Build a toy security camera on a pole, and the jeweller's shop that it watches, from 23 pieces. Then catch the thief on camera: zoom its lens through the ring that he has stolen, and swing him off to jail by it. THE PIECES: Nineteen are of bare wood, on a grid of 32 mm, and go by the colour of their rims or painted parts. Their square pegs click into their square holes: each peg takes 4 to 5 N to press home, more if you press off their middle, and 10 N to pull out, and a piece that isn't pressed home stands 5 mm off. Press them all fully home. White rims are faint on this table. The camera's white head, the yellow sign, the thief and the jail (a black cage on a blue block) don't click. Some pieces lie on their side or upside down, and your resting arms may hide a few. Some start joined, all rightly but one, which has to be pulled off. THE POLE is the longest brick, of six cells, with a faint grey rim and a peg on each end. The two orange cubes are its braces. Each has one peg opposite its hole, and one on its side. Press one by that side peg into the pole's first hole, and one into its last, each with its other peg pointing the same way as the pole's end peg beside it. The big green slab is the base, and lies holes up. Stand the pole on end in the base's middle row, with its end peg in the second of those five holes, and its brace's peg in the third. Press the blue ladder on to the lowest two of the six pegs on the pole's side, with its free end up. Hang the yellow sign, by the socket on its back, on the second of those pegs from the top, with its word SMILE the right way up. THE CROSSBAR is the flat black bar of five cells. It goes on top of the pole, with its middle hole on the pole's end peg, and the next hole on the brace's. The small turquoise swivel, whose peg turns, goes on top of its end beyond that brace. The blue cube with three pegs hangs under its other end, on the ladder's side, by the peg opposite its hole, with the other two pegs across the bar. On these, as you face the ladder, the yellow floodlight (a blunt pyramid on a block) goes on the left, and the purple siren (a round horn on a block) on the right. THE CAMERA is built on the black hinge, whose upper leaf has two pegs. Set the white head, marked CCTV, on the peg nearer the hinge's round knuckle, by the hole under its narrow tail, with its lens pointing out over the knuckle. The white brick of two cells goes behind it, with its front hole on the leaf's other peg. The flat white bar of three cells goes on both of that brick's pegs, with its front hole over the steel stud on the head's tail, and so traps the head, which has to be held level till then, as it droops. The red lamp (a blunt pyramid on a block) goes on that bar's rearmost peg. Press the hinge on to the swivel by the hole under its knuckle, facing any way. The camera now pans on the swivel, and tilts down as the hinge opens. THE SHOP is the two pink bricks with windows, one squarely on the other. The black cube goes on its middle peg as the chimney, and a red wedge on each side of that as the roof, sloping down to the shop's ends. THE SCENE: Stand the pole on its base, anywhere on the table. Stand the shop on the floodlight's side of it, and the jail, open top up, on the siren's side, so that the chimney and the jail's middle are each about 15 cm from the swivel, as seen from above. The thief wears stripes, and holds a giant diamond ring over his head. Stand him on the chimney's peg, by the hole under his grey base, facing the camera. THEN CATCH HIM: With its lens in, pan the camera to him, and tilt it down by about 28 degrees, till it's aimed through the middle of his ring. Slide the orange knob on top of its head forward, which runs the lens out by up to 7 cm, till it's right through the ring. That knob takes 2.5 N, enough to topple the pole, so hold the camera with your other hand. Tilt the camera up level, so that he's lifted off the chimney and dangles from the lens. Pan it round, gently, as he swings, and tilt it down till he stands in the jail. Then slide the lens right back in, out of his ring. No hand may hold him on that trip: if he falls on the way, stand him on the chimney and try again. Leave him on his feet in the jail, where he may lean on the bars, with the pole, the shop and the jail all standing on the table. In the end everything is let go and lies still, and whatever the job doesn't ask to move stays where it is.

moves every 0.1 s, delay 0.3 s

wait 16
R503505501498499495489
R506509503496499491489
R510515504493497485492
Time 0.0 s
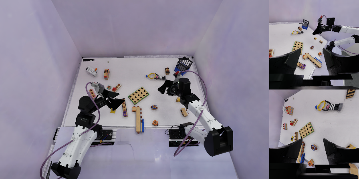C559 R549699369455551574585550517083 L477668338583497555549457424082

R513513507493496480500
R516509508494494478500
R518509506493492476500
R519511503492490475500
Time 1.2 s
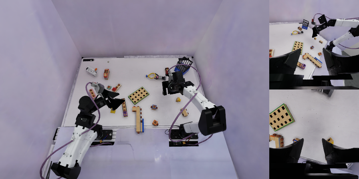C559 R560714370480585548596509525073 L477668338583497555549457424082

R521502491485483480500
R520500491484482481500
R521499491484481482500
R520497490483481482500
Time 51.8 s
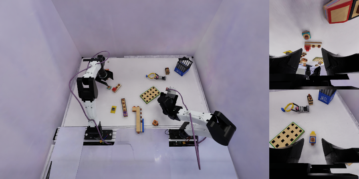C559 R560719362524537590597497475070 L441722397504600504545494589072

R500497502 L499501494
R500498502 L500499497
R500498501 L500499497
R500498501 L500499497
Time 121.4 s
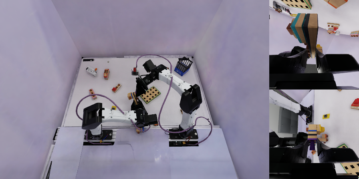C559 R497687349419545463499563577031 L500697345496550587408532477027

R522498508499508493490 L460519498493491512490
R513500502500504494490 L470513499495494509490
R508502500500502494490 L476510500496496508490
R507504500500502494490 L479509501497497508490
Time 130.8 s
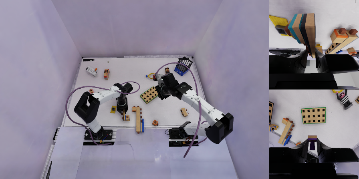C559 R542698355469583546583500556031 L474728332500599487599501510027

L502508494497500498490
R500490494501495497490 L502508494497500498490
R500481488501491494490 L502508494497500498490
R502468479502485491490 L502508494497500498490
R506455473503480488490 L502508494497500498490
R513451466503477486490 L502508494497500498490
R520451460503475484490 L502508494497500498490
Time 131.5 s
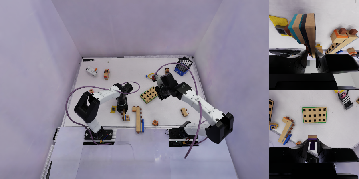C559 R541698354469584545582499558031 L474728332500599487599501510027

R526456456502474483490 L502508494497500498490
R530458455503474482490 L502507494497500498490
R526469463502474482490 L502508494497500498490
R520479472502474482490 L502508494497500498490
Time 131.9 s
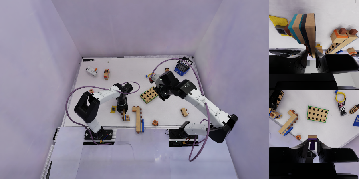C559 R540683346467585542566489574031 L474728332500599487599501510027

R512490482502474482490 L502507494497500498490
R505495489503473482490 L502507494497500498490
R499498494503473483490 L502507494497500498490
R496497497504473484490 L502508494497500498490
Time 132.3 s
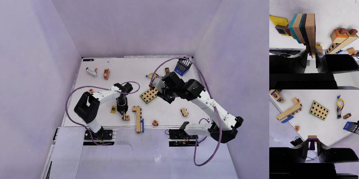C559 R543673337468587537544479587031 L474728332500599487599501510027

R494495497504473485490 L502508494497500498490
R493494497505472486490 L502507494497500498490
R492494496504472486490 L502508494497500498490
R493495496504472486490 L502508494497500498490
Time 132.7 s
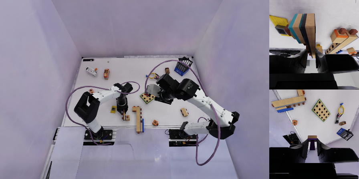C559 R540674335473591532518472594031 L474728332500599487599501510027

R492494496504472486490 L502507494497500498490
R492495495505472486490 L502507494497500498490
R491495495505472486490 L502508494497500498490
R491495494505472486490 L502508494497500498490
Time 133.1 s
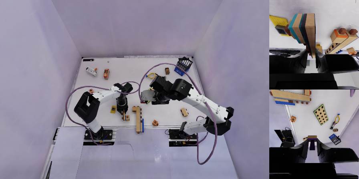C559 R536674335475592529493469595031 L474728332500599487599501510027

R490495494504472486490 L502507494497500498490
R490495494504472486490 L502507494497500498490
R490496493504472486490 L502507494497500498490
R491496492504472486490 L502508494497500498490
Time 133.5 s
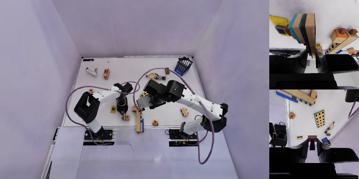C559 R529675333478594526463467587031 L474728332500599487599501510027

R491496491504472486490 L502508494497500498490
R490496490504472486490 L502507494497500498490
R490497489504472487490 L502507494497500498490
R490497489504472486490 L502508494497500498490
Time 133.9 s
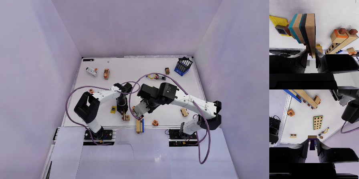C559 R523676331482595525439469573031 L474728332500599487599501510027

R485501490504472486490 L502507494497500498490
R480504492504472486490 L502507494497500498490
R474511495504474487490 L502507494497500498490
R471516498504476488490 L502507494497500498490
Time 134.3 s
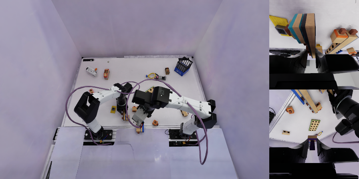C559 R516677327485596524420474553031 L474728332500599487599501510027

R468517500504478490490 L502507494497500498490
R465517500503479492490 L502507494497500498490
R464517499503479494490 L502507494
R464518498503480494490 L502507494
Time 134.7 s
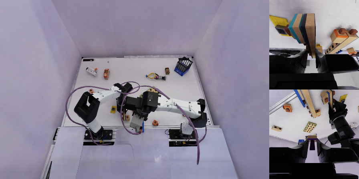C559 R509681325490597523408482535031 L474728332500599487599501510027

R466520497503480494490 L502507494
R466522497503480494490 L502507494
R471518497503482495490 L502507494
R472519497502483495490 L502507494
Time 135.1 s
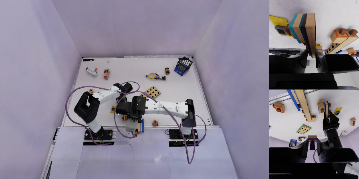C559 R496691324494597524402490515031 L474728332500599487599501511027

R474519496502484495490 L502507494
R480514497502487496490 L502507494
R485515498502489496490 L502507494
R490514499502490497490 L502507494
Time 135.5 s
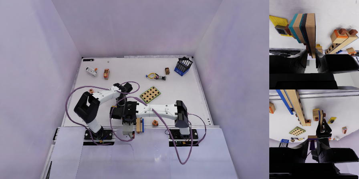C559 R488699323495597525400494502031 L474728332501599487599501511027

R493514499501492497490 L502506494
R498517499501493496490 L502507494
R502518499501495495490 L502507494
R505517500500495494490 L502507494
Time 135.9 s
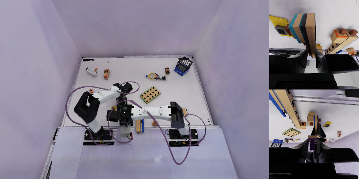C559 R481706322493596526400495492031 L474728332501599487599501511027

R505514500500496495490 L502506494
R505510500500496495490 L502506494
R507510500500497495490 L502506494
R507510500500497495490 L502507494
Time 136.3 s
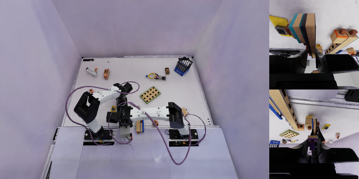C559 R479710321492596526401495489031 L474728332501599487599501511027

R508512500500497494490 L502507494
R508510500500497494490 L502506494
R508507500500497495490 L502506494
R508505500500497495490 L502507494
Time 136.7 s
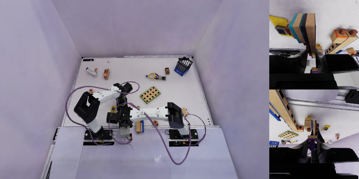C559 R479713321492596526401495488031 L474728332501599487599501511027

R509504500500497495490 L502506494
R508502500500497495490 L502507494
R509502500500497495490 L502507494
R509501500500498494490 L502506494
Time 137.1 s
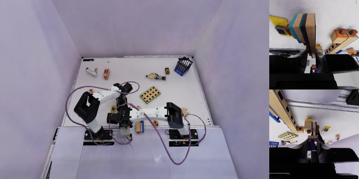C559 R479714321492596526401495488031 L474728332501599487599501511027

R509501500500498494490 L502506494
R509501500500498494490 L502506494
R508501500500498495490 L502506494
R508500500500498495490 L502506494
R508500500500498495490 L502506494
R507500500500498496490 L502506494
R507500500500498496490 L502506494
R507500500500498495490 L502506494
R507500500500498495490 L502506494
R507500500500498495490 L502506494
R507499500500498496490 L502506494
R507498500500498496490 L502506494
R507498500500498496490 L502506494
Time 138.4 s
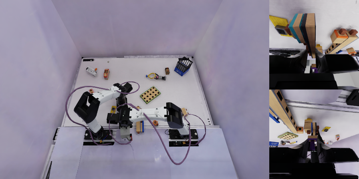C559 R479715321492596526401495488031 L474728332501599487599501511027

R506498501500498497490 L502507494
R506498501500498497490 L502507494
R506498500500499497490 L502506494
R506498500 L502506494
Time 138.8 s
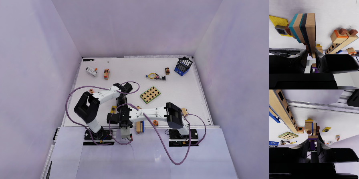C559 R479715321493596526401496487031 L474728332501599487599501511027

R506498501 L502506494
R506498501 L502506494
R508499500 L502506494
R511502499 L502506494
R513503498 L502506494
R513503498 L502506494
R508498499 L502506494
R504493500 L502506494
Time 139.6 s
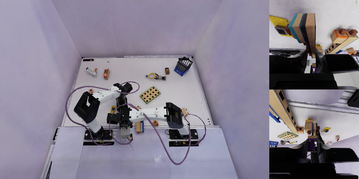C559 R480716321494596526401498487031 L474728332501599487599501511027

R503492500 L502506494
R503492500 L502506494
R504492500 L502506494
R504492500 L502506494
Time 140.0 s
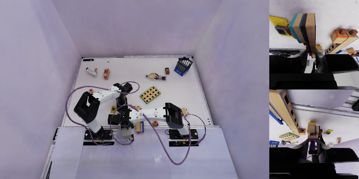C559 R481718321497597526401500487031 L474728332501599487599501511027

R504492500 L502506494
R504492500 L502506494
R504492500 L502506494
R504492500 L502506494
R503492500 L502506494
R501493500 L502506494
R501496500 L502506494
L502506494
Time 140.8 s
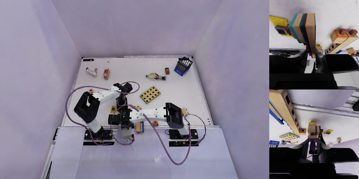C559 R482718321496597526401500486031 L474728332501599487599501511027

L502506494
L502506494
R502501500 L502506494
R502503501 L502506494
R502502501 L502506494
L502506494
R498499501 L502506494
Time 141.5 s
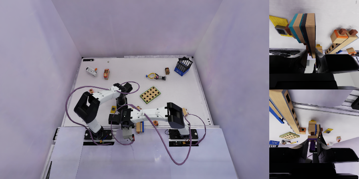C559 R482717321496597526401499486031 L474728332501599487599501511027

R498498501 L502506494
R498498501 L502506494
R498498501 L502506494
R498498501 L502506494
R498498501 L502506494
R498499501 L502506494
R498499501 L502506494
L502506494
L502506494
L502506494
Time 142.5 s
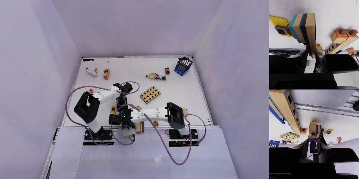C559 R483717321496597526401500486031 L474728332501599487599501511027

R499503501 L502506494
R500506501500500498490 L502506494
R500507501 L502506494
R501509501 L502506494
R501512501500500496490 L502506494
R501512501500500496490 L502506494
R502515501500500495490 L502506494
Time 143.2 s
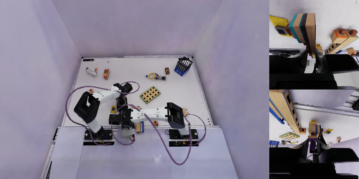C559 R482717321496597526401499486031 L474729332501599487599501511027

R502518501500500494490 L502506494
R502518501500500494490 L502506494
R502518501500500494490 L502506494
R502517501500500495490 L502506494
R502516501500500495490 L502506494
R502514501500500495490 L502506494
R502513500499500496490 L502506494
R502513500499501496490 L502506494
R502512499499501496490 L502506494
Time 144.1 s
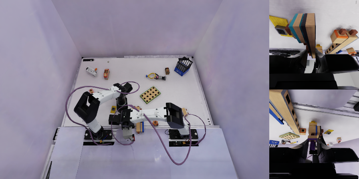C559 R482718321497596527401500486031 L474729332501599487599501511027

R503511499499501496490 L502506494
R503511500499501496490 L502506494
R503511500499501496490 L502506494
R503511500499501496490 L502506494
R503511500499501496490 L502506494
R503511500499501496490 L502506494
R502511499499501496490 L502506494
R502510499498501497490 L502506493
R502509499498500497490 L502506494
R503507499 L502506494
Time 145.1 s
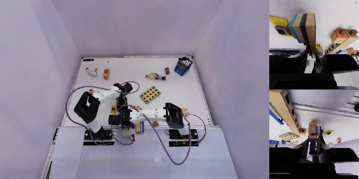C559 R482719321497596527401501486031 L474729332501599487599501511027

R502507497 L502506494
R502507497 L502506494
R502507498 L502506494
R502507498 L502506494
R502507498 L502505494
R502507497 L502506494
R502507497 L502506494
R503508497497503498490 L502506494
R504510496496505499490 L502506494
R508517493494505496490 L502505494
R511523490492504494490 L502506494
R511522490492504494490 L502505494
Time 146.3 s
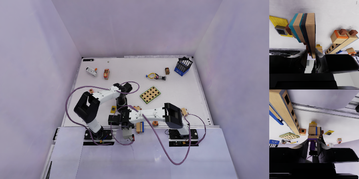C559 R482720322498596527401502486031 L474729332501599487599501511027

R513525487490503493490 L502505494
R516528485489502492490 L502505494
R518531484488502491490 L502505494
R518531484488502491490 L502505494
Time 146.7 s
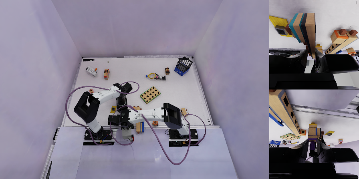C559 R482721321499596527401502488031 L474729332501599487599501511027

R519533483487502490490 L502505494
R520535481486502489490 L502505494
R522538480486502488490 L502505494
R523540479485502487490 L502505494
R524542478484502487490 L502505494
R524542478484502487490 L502505494
R525542478484502487490 L502505494
R525542478484502487490 L502505494
R524542478484502487490 L502505494
R524542478484502487490 L502505494
R524542478484502487490 L502505494
R524542478484502487490 L502505494
R524542478484502487490 L502505494
R525542478484502487490 L502505494
R525542478484502487490 L502505494
R524542478484502487490 L502505494
R518532484488502490490 L502505494
R511521490493501494490 L502505494
R506512495496501497490 L502505494498500499540
R500504500500500500490 L502505494498500499540
R501504499 L500502497497500500537
R502505499 L499495501497500501500
R502505499 L498489504497500501500
R502505500 L498484507497501501500
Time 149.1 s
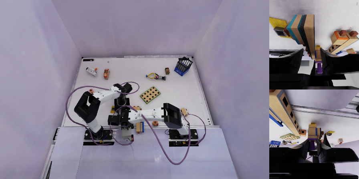C559 R482721321499596527401502488031 L474730332501599487599500511064

R502505500 L499480514
R502505500 L498479517
R502505499 L498480517499501499500
R502505499 L497482515
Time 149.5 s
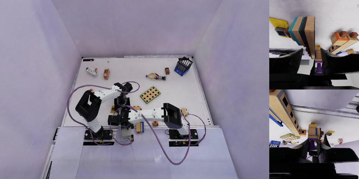C559 R482721321499596527401502488031 L474729333500599485599502512066

R502505499 L497483512
R502505499 L497486508
R502505499 L498488506499502499500
R502505500 L498488505
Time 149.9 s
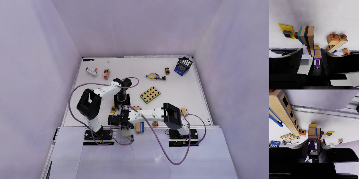C559 R482721321499596527401502488031 L474725339501599485599501513066

R502505500 L498488507
R502505500 L499487509
R502505499 L499488509
R502505499 L499489507
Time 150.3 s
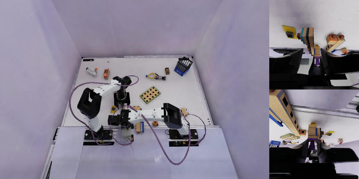C559 R482721322499596527401502488031 L474723341501599485599501512066

R502505499 L498490504
R502505499 L498491501
R502505500 L498492500
R502505500 L499492501
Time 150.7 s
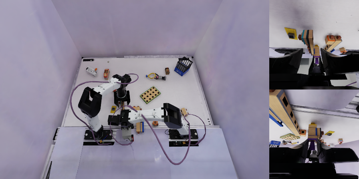C559 R482721322499596527401502488031 L474722344501599485599500512066

R502505500 L499492501
R502505499 L499493501
R502505499 L499493501
R502505499 L500493502
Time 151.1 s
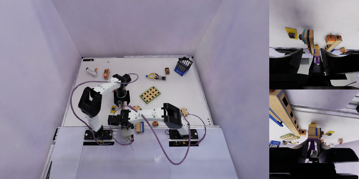C559 R482721322499596527401502488031 L473722344501599485599501512066

R502505499 L499493502
R502505500 L500493502
R502505500 L500493501
R502505500 L500493501
R502505499 L500492501
R502505499 L500493501
R502505499 L500493501
R502505499 L500492501
R502505499 L499493502
R502505499 L500492502
R502505500 L500493501
R502505500 L500493501
R502505500 L499493501
R502505499 L500493501
R502505499 L500493501
R502505499 L500493501
R502505499 L499493501
R502505500 L497486503504504497500
R502505500 L494479504507507495500
R502505499 L490470506513510493500
R502505499 L487461506518513491500
R501492499 L484456505521515491500
R500479500 L481458503522516492500
R501464501499501501490 L480467500519515495500
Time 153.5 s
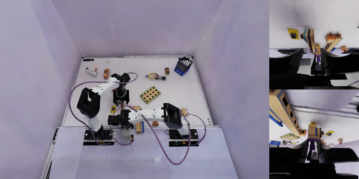C559 R482721322499596527401502488031 L472718345504599489600497507066

R503450503499501503490 L480475498517514497500
R503442505500501505490 L483480499515513498500
R509446514501503513490 L482478499517513499500
R515449522501505520490 L482475501519514499500
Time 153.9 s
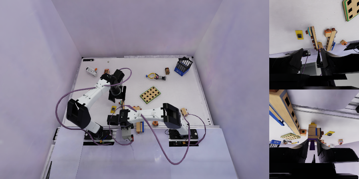C559 R482719321501597526401504488031 L468705346513599510599488492066

R521455526502506526490 L481473500521513499500
R517457528504506531490 L482473501522513499500
R510462526505505533490 L483477501520512500500
R506468524507504534490 L485480502519511501500
